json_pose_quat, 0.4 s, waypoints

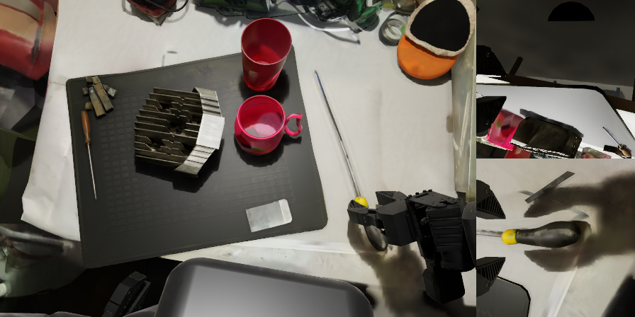R 262 -230 56, 26 14 -95, -46 89 1, 49. L 36 196 30, 84 -32 -43, 50 18 85, 26. Camera 151 21 856, 20 2 -98, 16 -99 1
{"right": {"position": [0.262, -0.230, 0.056], "rotation": [0.146, -0.235, 0.960, 0.040], "gripper": 0.049}, "left": {"position": [0.036, 0.196, 0.030], "rotation": [0.484, 0.601, 0.596, 0.223], "gripper": 0.026}}

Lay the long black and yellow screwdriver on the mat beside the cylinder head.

{"right": {"position": [0.264, -0.233, 0.057], "rotation": [0.149, -0.246, 0.957, 0.041], "gripper": 0.048}, "left": {"rotation": [0.484, 0.601, 0.596, 0.222]}}
